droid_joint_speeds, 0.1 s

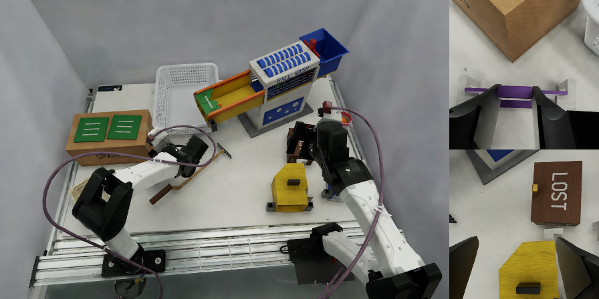R joints 11 52 50 -32 9 20, 285 -262 216, 84 0 -54, -12 -97 -20, 84. L joints -39 97 60 -38 -64 -76, 337 214 98, 64 64 -42, 72 -70 3, 34. Camera -141 10 932, 51 -3 -86, -7 -100 -1

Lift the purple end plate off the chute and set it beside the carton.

[0.00, 0.00, 0.00, 0.00, 0.00, 0.00, 0.00, 0.01, 0.00, 0.03, -0.04, 0.01, -0.02, 0.72]
